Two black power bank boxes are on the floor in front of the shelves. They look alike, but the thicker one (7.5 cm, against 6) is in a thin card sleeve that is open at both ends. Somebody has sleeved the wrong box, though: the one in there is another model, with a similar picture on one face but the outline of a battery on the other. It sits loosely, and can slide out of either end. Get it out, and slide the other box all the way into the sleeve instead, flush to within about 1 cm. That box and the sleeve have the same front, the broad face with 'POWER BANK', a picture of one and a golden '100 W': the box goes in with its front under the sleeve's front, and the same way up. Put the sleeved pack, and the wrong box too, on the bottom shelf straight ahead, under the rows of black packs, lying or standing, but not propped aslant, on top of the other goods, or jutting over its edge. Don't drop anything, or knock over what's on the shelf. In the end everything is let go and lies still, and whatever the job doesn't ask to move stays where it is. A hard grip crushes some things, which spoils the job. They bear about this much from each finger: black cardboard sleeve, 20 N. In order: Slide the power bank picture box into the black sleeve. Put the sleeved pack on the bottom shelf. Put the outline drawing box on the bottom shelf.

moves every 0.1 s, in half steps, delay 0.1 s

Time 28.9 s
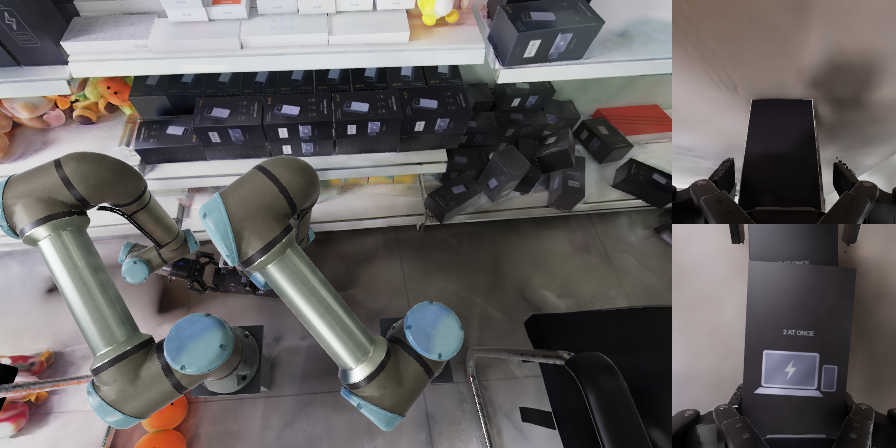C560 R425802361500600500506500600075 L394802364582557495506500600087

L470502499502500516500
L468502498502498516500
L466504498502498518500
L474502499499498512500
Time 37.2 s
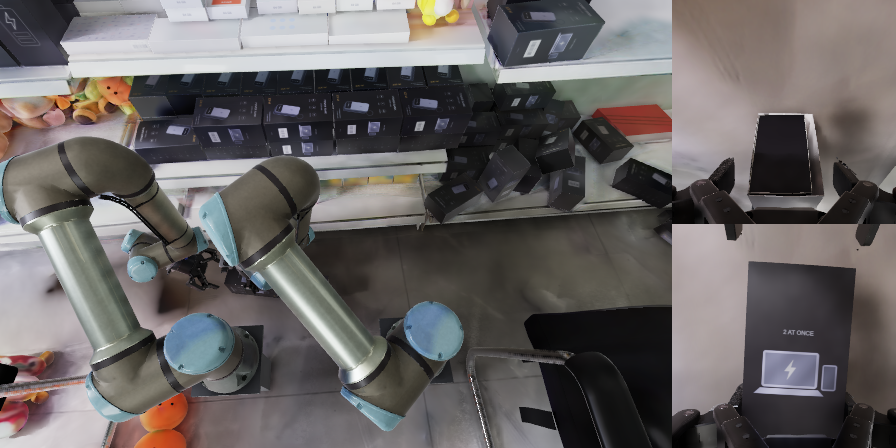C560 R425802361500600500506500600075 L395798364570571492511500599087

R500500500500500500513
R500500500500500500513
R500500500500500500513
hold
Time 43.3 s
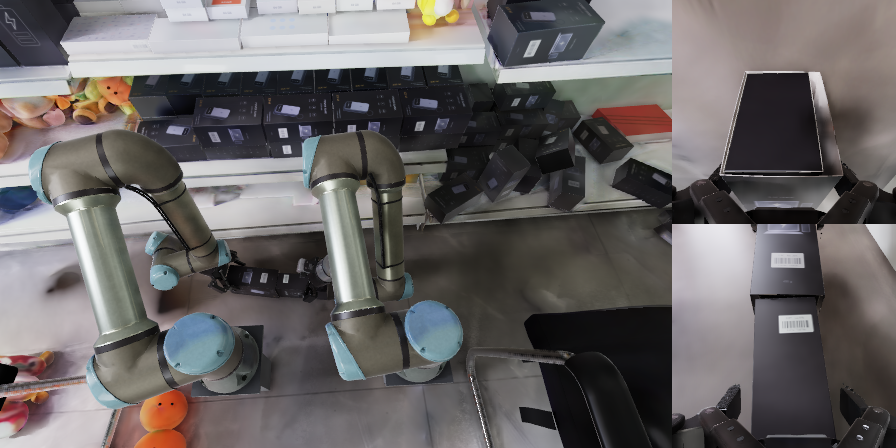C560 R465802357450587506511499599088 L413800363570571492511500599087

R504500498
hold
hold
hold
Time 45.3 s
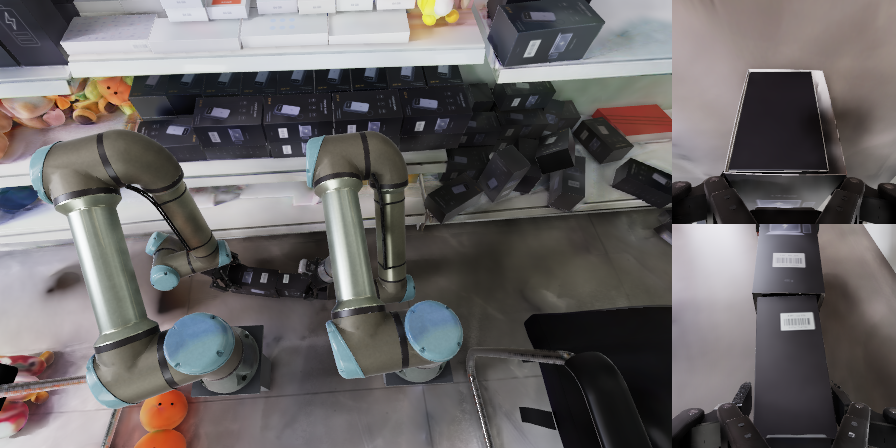C560 R465802357449586506511500599065 L413800363570571492511500599075

R500500500500500500488
R498500500500500500488
R500500500500500500488
hold
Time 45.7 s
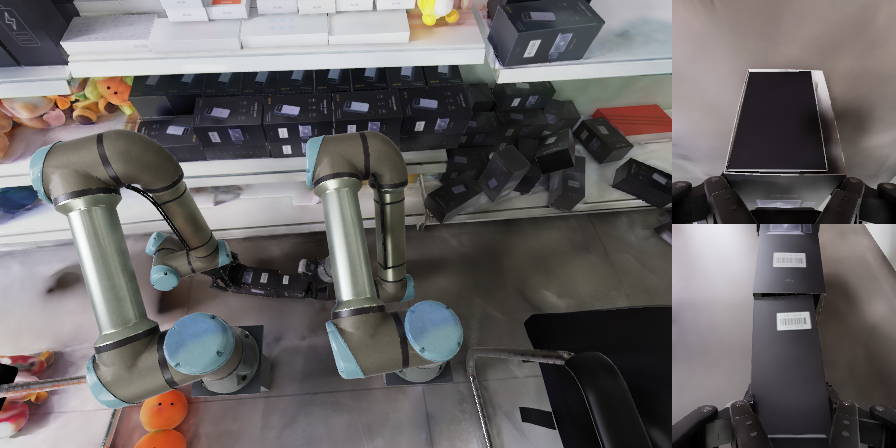C560 R465802356450586506511500599058 L413800363570571492511500599075

hold
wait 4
R506500499
R514498498
R520498500
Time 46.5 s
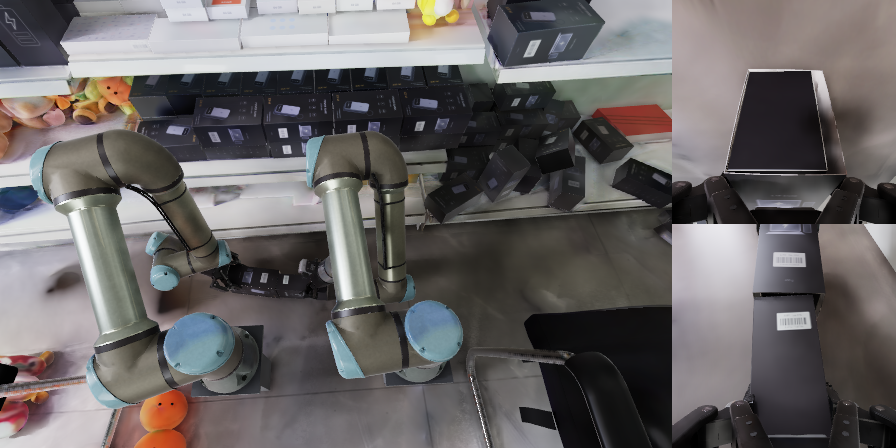C560 R466802357449586506511500599058 L413800363570571492511500599075

R520500500
R512500499
R508488497 L498490500
R506476499 L496478500
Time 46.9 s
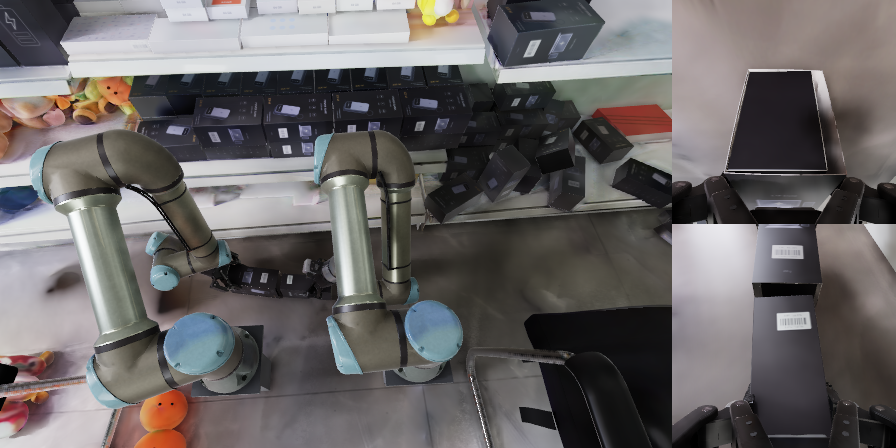C560 R469801356449586506511500599058 L413799363570571492511500599075

R506474501 L496472500
R506474501 L494470503
R508472501 L494468503
R508472501 L494470505
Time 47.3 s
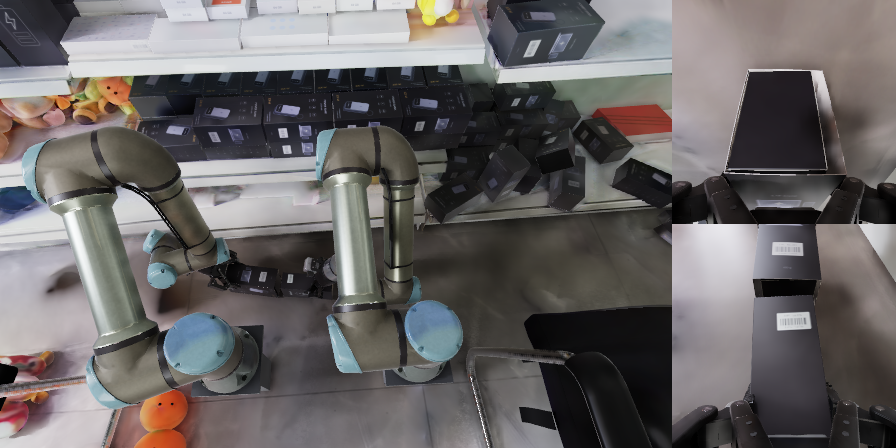C560 R470797356450586506511500599058 L413795363570571492511500599075

R504484502 L496482504
R500494502 L496494502
hold
hold
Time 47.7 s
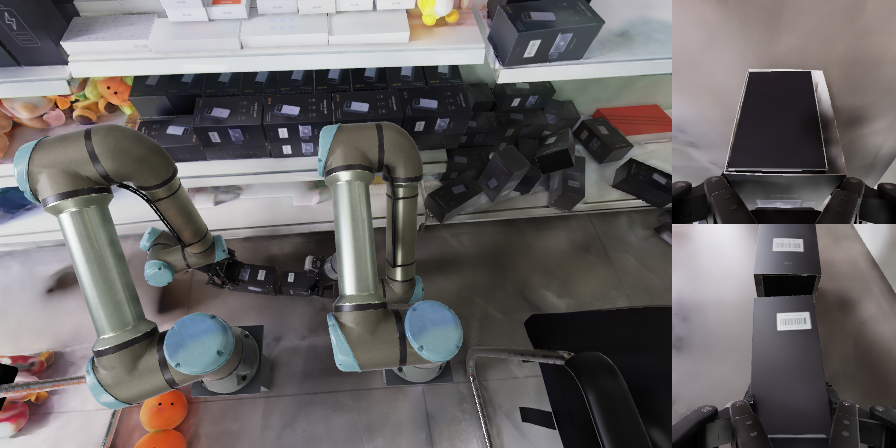C560 R471794356450586506511500599058 L412792363570571492511500599075

L500498502
L500498502
L500498504
L500498502
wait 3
R502494504500496496490 L501492506
R505486506499492494490 L501486510500498500500
R509476509501488490490 L502480514500496500500
R511474509501488488490 L502478516500494500500
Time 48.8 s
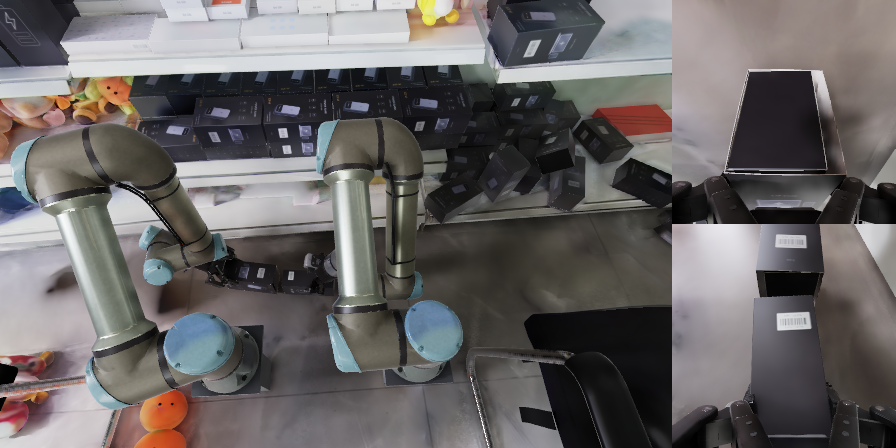C560 R471793357451587505508499600057 L412791364570571493510500599075

R511472511501486488490 L502474518
R509474509499488488490 L504476518500496500500
R509474509501488488490 L504476516500496500500
R509472509501488488490 L504476516500494500500
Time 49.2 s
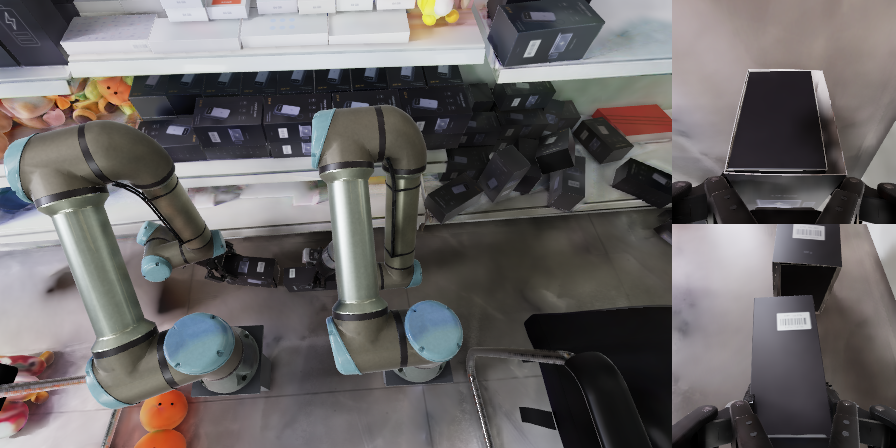C560 R473788360458591501500499600057 L412786367570571495507500600075

R511472511501486488490 L502474518500494500500
R511472511501486488490 L504474520
R509474511501486488490 L504476518500496500500
R509474511501486490490 L504476518500494500500
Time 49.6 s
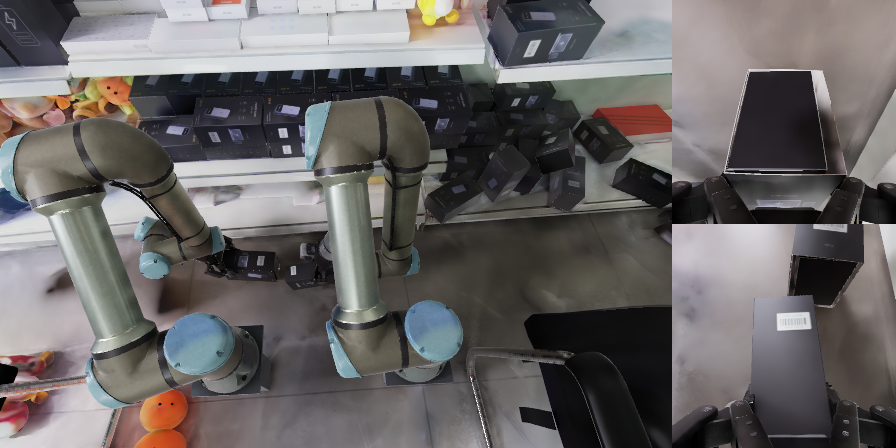C560 R475782362465594499492498600057 L413782371570571498504500600075

R509474511501486490490 L502474518500494500500
R511472511501486488490 L502474520500494500500
R509472511501486488490 L504474518
R509472511501488488490 L504476518500494500500
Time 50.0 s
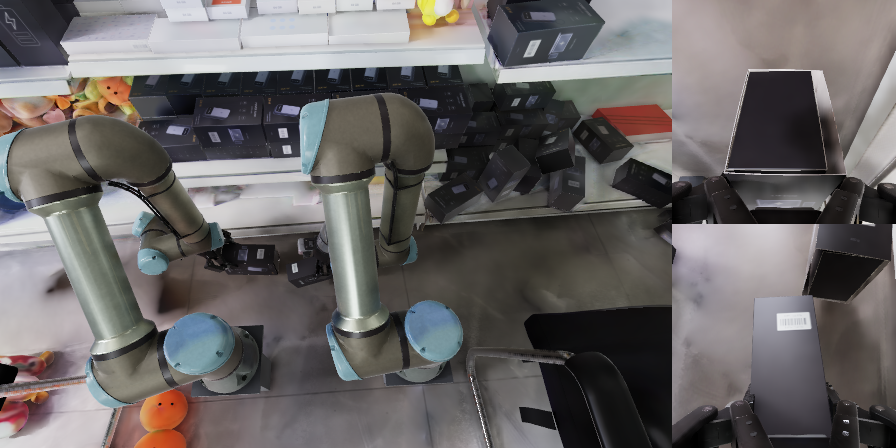C560 R477777364472596496483499598057 L413777374570571500500500600075

R509474511503488490490 L504474518
R511474513503488488490 L502474518500494500500
R511474513503486488490 L504474518500496500500
R511472513503486488490 L502474518500494500500
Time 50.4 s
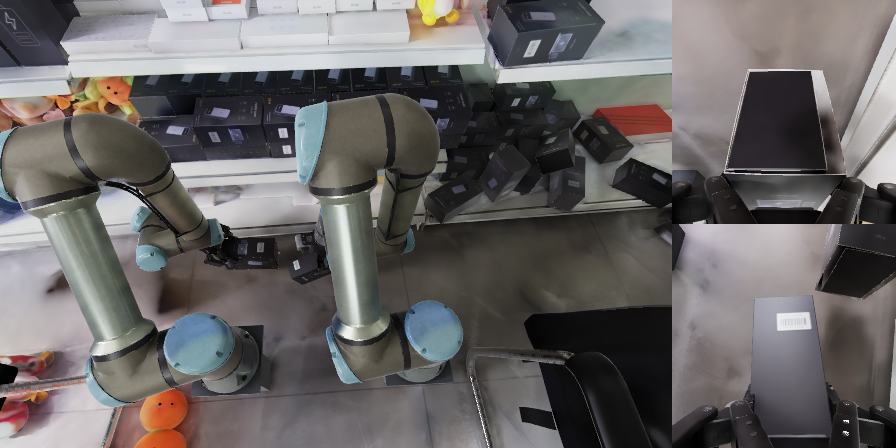C560 R479772366480598496475499597057 L413772377570571503496500600075

R509472511503486490490 L504476518500496500500
R509472511505486489490 L502476518498494498500
R509474511505486489490 L504476518
R511474511505486489490 L502474520500494500500
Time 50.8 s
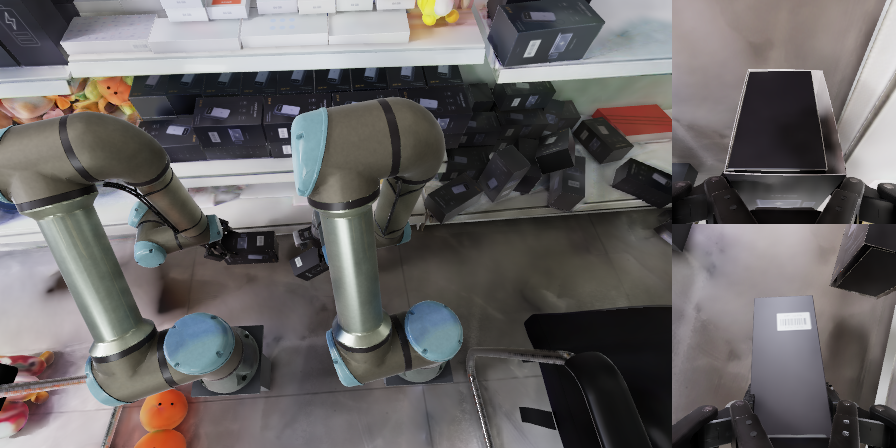C560 R481767369487599497466499594057 L414768381571571505493500600075

R511472513505488489490 L504474520
R509472513505488489490 L504476518500494500500
R509474513505488489490 L504476518500494500500
R509474511505486489490 L502476518500494500500
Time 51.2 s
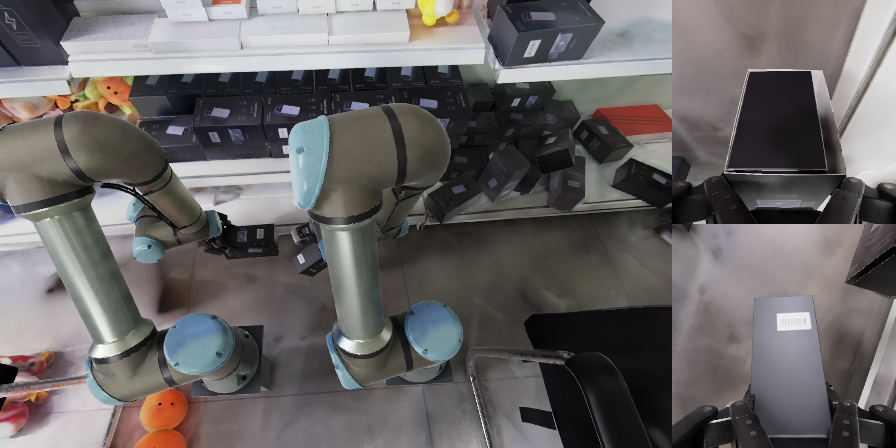C560 R483762371494600499459498591057 L414763384570571507489500599075

R511472511505486487490 L502474520500494500500
R509472513505486487490 L504476518500494500500
R509474513503488490490 L504478518500494500500
R509476513505484489490 L504480518500492500500
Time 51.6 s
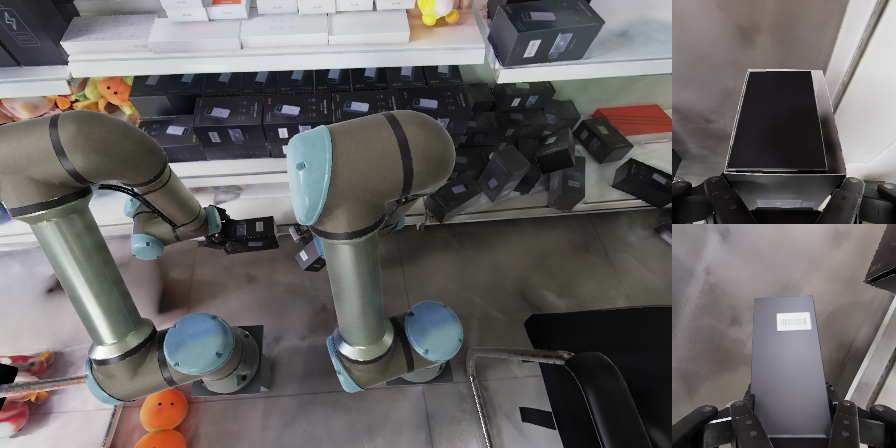C560 R484757374501600502451499587057 L414759387570571510485500599075

R512476515509482487490 L504480520500488500500
R512476517510480485490 L504480522500484500500
R510480515507486489490 L504486514500488500500
R510486519511480487490 L504492514500478500500
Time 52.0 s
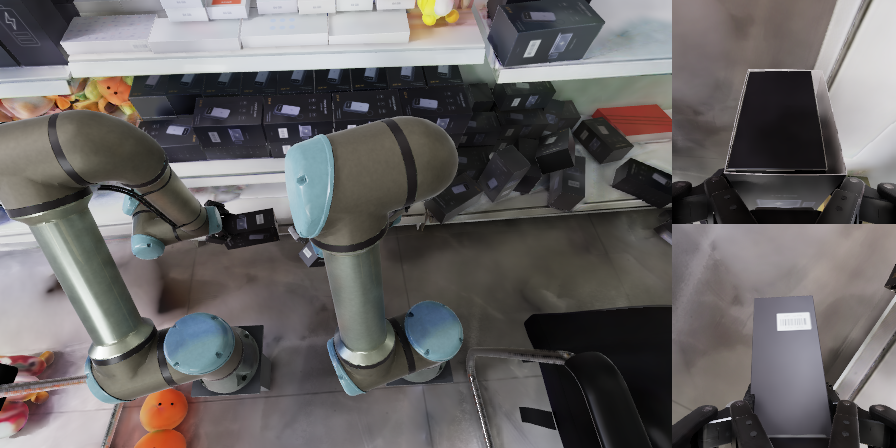C560 R486753376508599507442499581057 L415755391569571516477500597075

R513492523516474484490 L506496517500470500500
R510496517513478487490 L507498511500474500500
R512502515513480487490 L505502511500476500500
R512502521514476484490 L505504511500470500500
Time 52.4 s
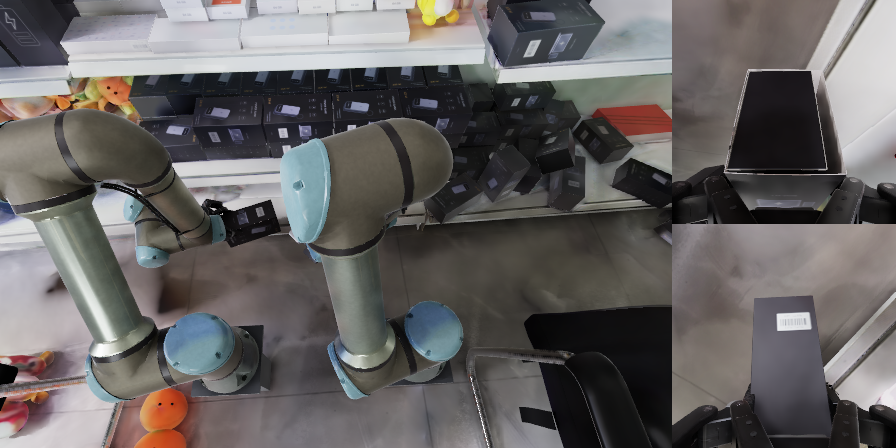C560 R488751380515597517431498573057 L416754393565571527462500593075

R515502529522468479490 L508504517498460500500
R515502527520468480490 L508504517498458500500
R515504525520468482490 L506502517498458500500
R515504527522468481490 L506504515500458500500
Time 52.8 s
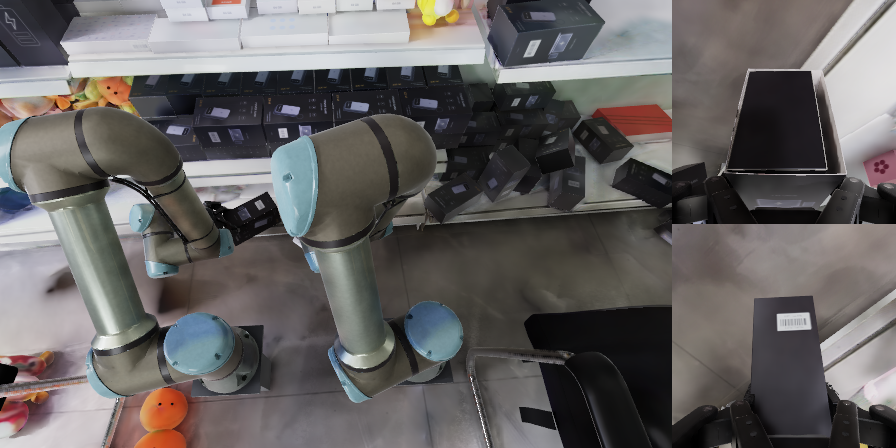C560 R491750386521592533419498558057 L417754397557571542441500581075

R515502527525468485490 L506504515500460500500
R515502527525468487490 L506504517500460500500
R515502527525466489490 L506504517498460498500
R515504527525468489490 L506502517498458500500
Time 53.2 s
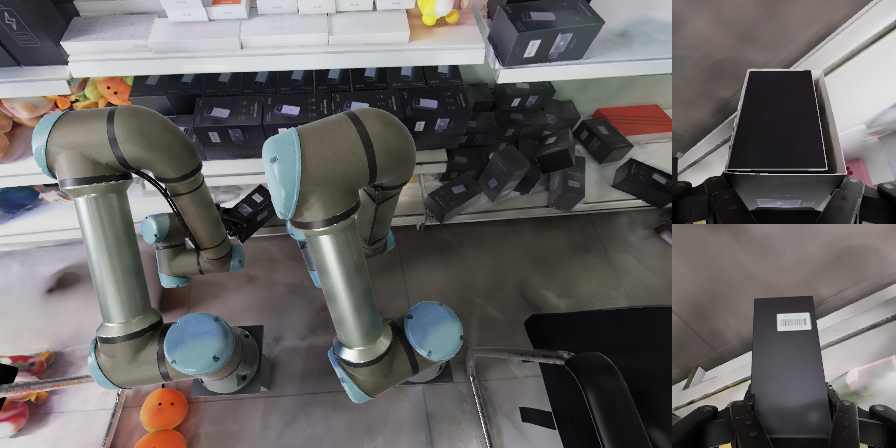C560 R493750391520583552408497540057 L417754400544571555422499563075

R515504527527468491490 L506504515500458500500
R513504527527468491490 L506502515500458500500
R513504527523470491490 L506504515500462500500
R513504527521474492490 L506502513498466500500
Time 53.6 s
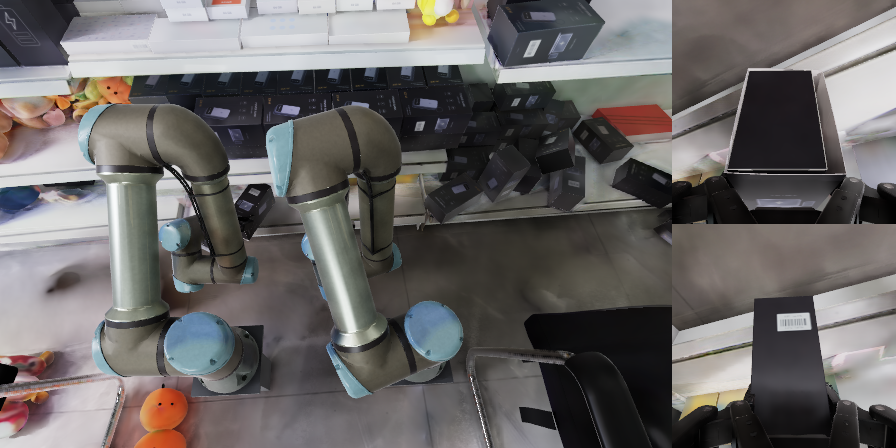C560 R495750397512571569402498519057 L418754403528570565408500540075

R513504523516482496490 L503504510500474500500
R513504523512486497490 L503504510500478500500
R513504523508490499490 L503504512500480500500
R513504527508488499490 L506502513498480500500
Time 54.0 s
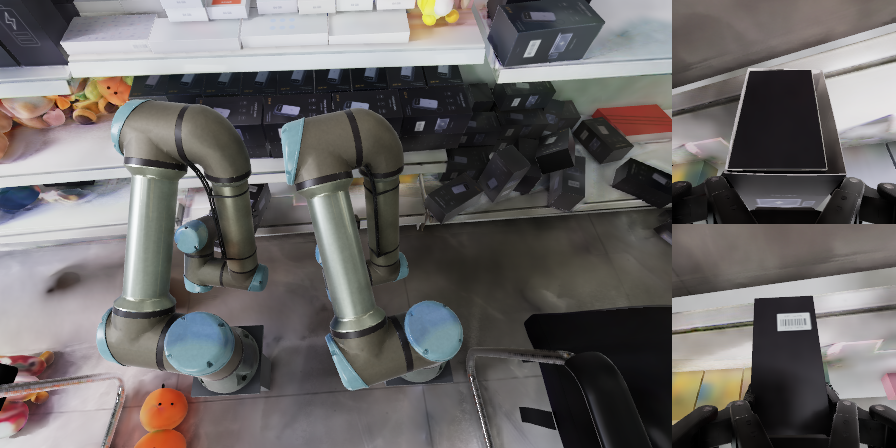C560 R497750402505564577400499507057 L419754406517570569403500523075

R513506527508490499490 L505502511500482500500
R513506527508490499490 L507504513500484500500
R513506527506492499490 L508504517500486500500
R515506529504494500490 L508506521498488500500
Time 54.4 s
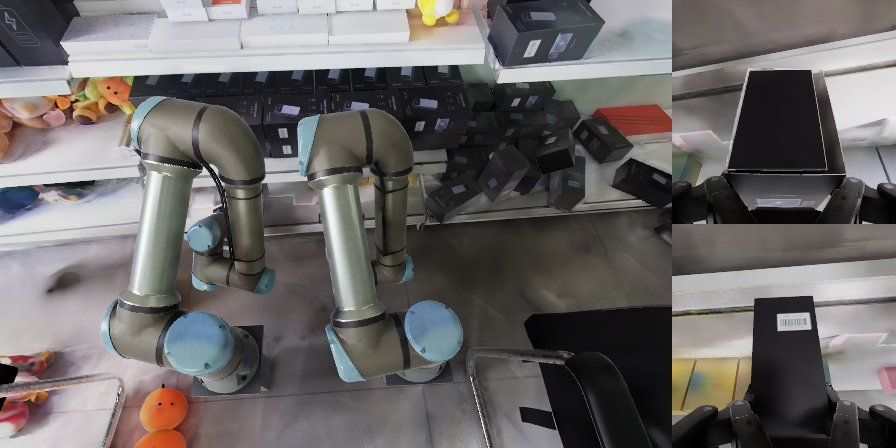C560 R500750407500559581400499501057 L420754408509571570401500512075

R515504529504494500490 L509504523500488500500
R513506525506494499490 L508502521500490500500
R513506525506494499490 L509504523500490500500
R511506525504494500490 L509506525500490502500
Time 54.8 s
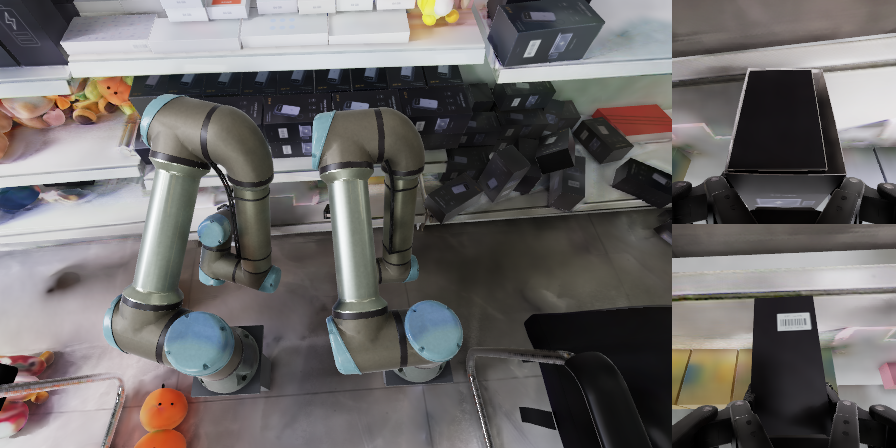C560 R502751412497556583400500496057 L421755412504571570400500505075

R513506527504494500490 L511506529500490500500
R513506525504494500490 L511504527500492500500
R513506523504494500490 L509504525500492500500
R507504513 L506502515
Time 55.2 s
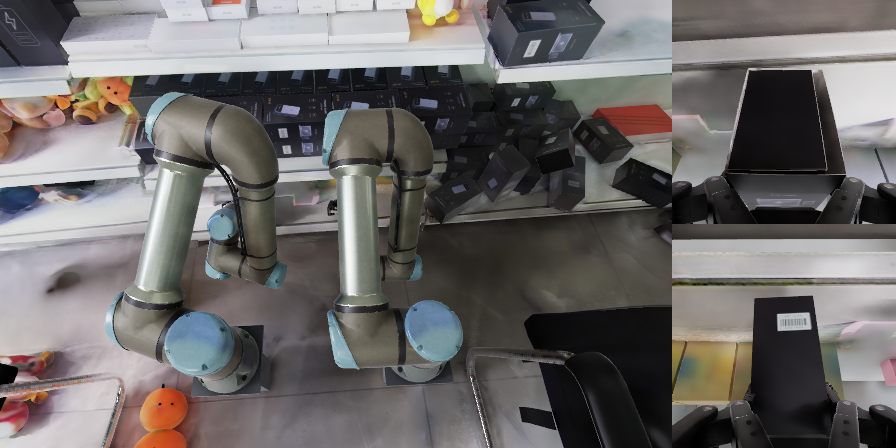C560 R504751417494554584400500493057 L423756417499571570400500499075

R505506511502498502490 L506504513
R503508512502498502490 L506504515500496500500
R506508515 L506506519
R505508511502496500490 L506506515500494500500
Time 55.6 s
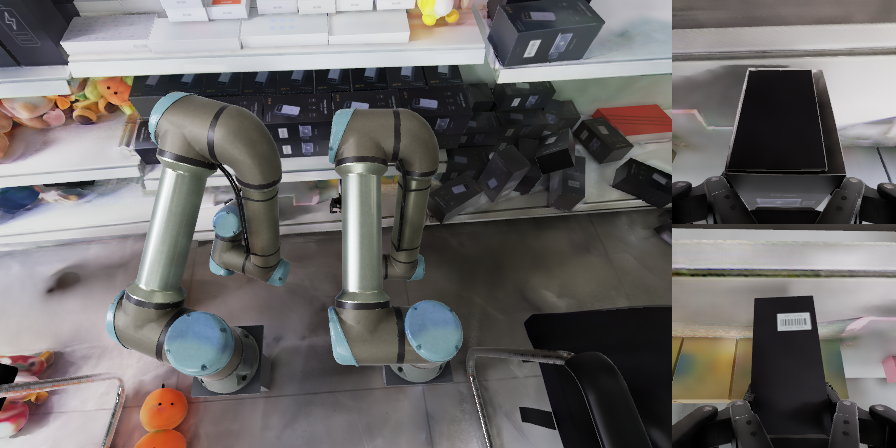C560 R505752420492552585400499491057 L424757420497571570400500496075

R505508511 L506504513
R505508510 L505506511
R503508508 L501506510
R501510506500498500490 L501508508500498500500
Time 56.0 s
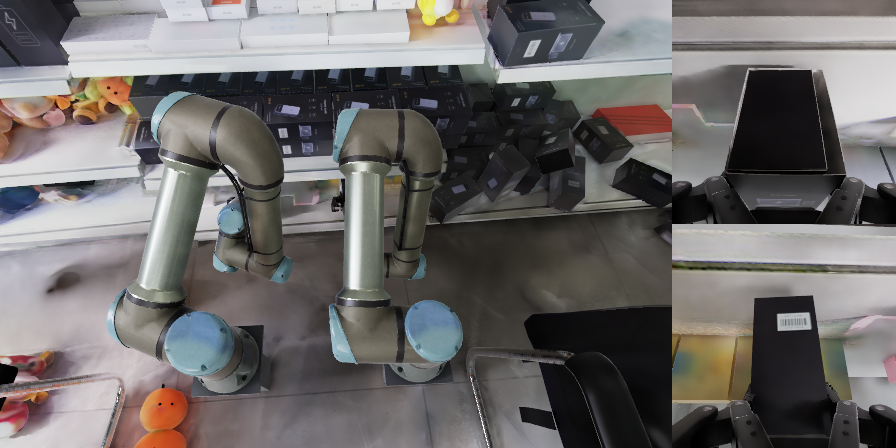C560 R506753422490551585401500489057 L425757422496571571400500494075

R501512506 L499510506
R500510504 L499510506
R500508504 L501508506
R500510502 L501508506
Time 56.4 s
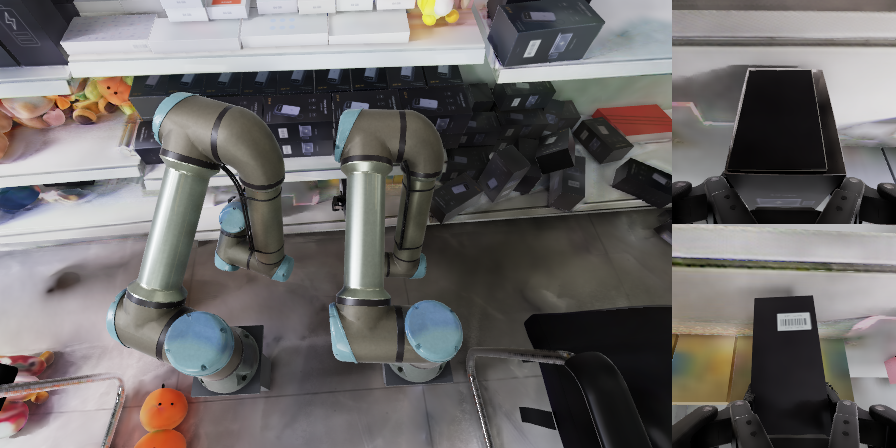C560 R506754424490551586401500488057 L425758424495571571400501493075

R500510502 L500508504
R500508500 L498508502
R498508502 L498506500
R498508502 L498506502
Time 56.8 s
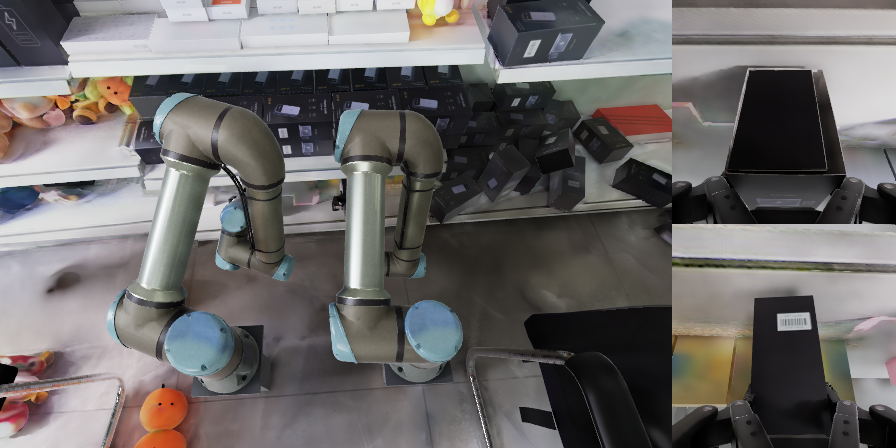C560 R507754424490551586401500488057 L425759424495571571400500493075

R498510502 L498506502
R500508500 L498508504
R500510500 L498508502
R500508500 L498506502
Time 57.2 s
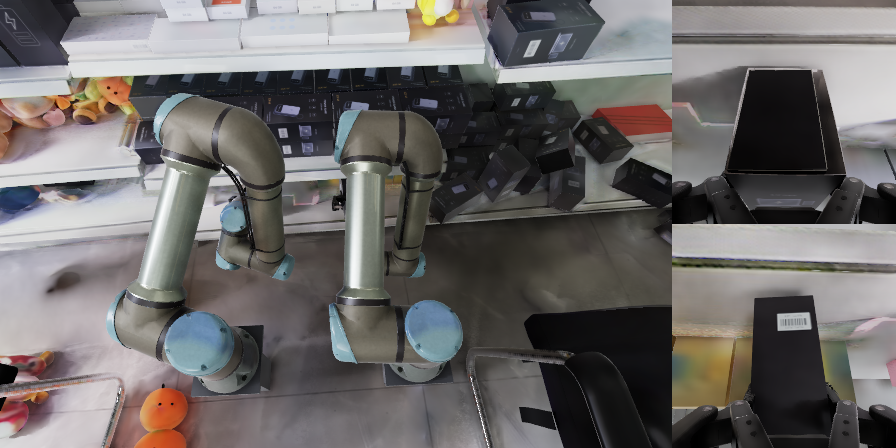C560 R506755425490551586401500488057 L425760425495571571400501493075

R500508500 L498506502
R500508500 L498506502
R500510502 L500508502
R500510502 L500508502
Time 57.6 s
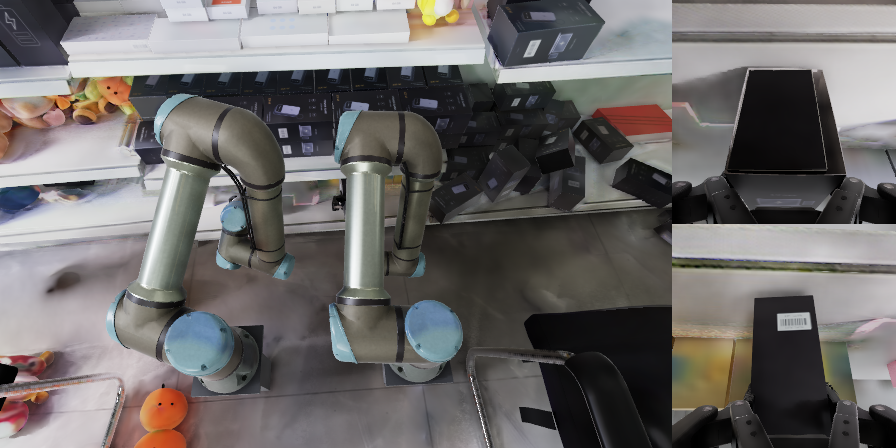C560 R506756425490551586401500488057 L425760425495571571400500493075

R500506500 L500504502
R500504498
R500504498
R500504498
R500504498
R500504498
hold
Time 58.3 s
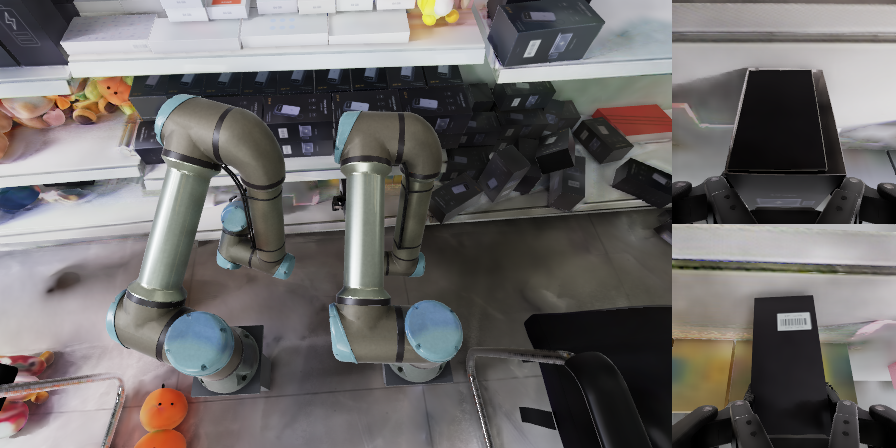C560 R506757426490551585401500488057 L425761426495571571400500493075

hold
hold
hold
R500500500502500500531 L500500500500500500513
R500500500502500500531 L500500500500500500513
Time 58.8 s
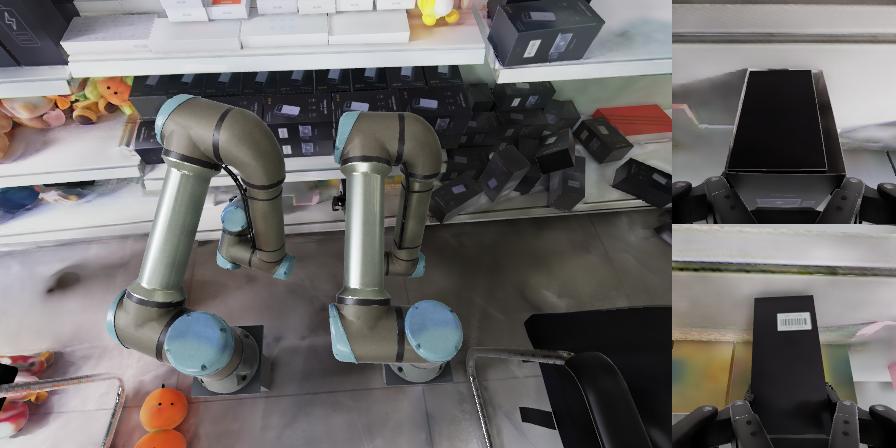C560 R506757426490551585401500488057 L425761426495571570400500493075

R500498500500500500531 L500500500500500500513
R500500500500500500520
R500498500500500500508
hold
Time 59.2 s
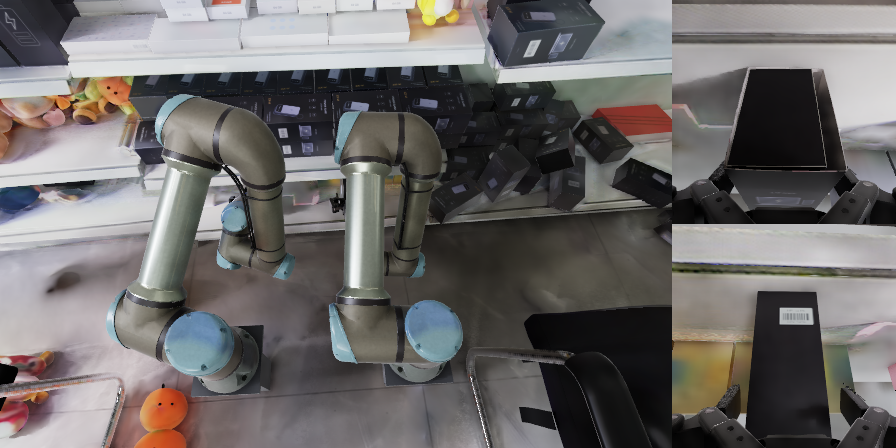C560 R506757426490551585401500488088 L425761426495571570400500493087

hold
hold
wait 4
R499494492 L501496490
R500490486 L502492478
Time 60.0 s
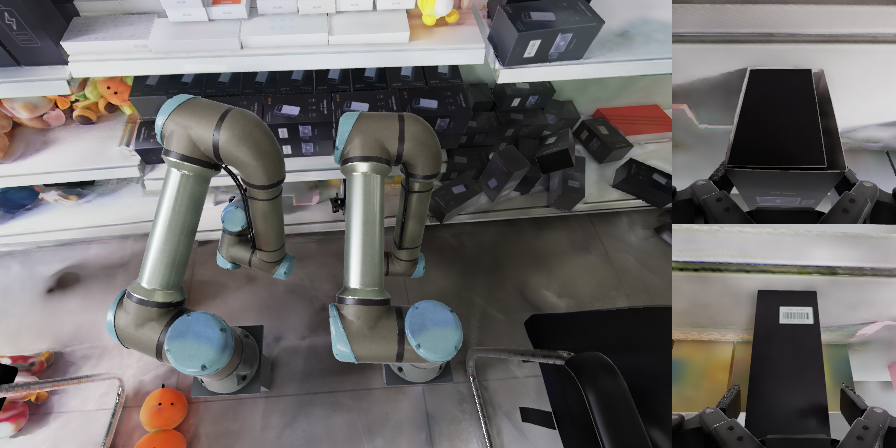C560 R506757425490551586401500488088 L425761426495571570400500493087

R502484480 L503488470
R504486481 L503486475
R504486481 L503486475
R504486481 L503486475
